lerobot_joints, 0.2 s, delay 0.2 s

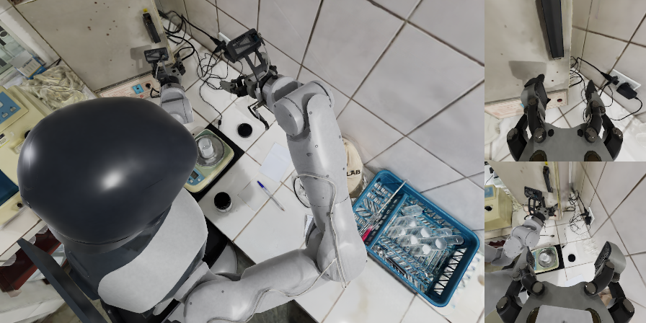R joints 17 -63 23 -87 13 -13 57, 449 90 458, 18 87 -46, 98 -21 0, 121. L joints 78 -99 -89 -126 139 37 -58, 426 422 275, 55 83 -8, 83 -56 -1, 72. Camera 123 -211 1016, 24 22 -94, 67 -74 0
{"right_j1.pos": 17.0, "right_j2.pos": -63.2, "right_j3.pos": 23.4, "right_j4.pos": -86.8, "right_j5.pos": 13.3, "right_j6.pos": -12.7, "right_j7.pos": 57.1, "right_grip.pos": 100, "left_j1.pos": 77.7, "left_j2.pos": -99.5, "left_j3.pos": -88.5, "left_j4.pos": -126.0, "left_j5.pos": 138.5, "left_j6.pos": 37.0, "left_j7.pos": -57.6, "left_grip.pos": 60}

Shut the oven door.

{"done": true}
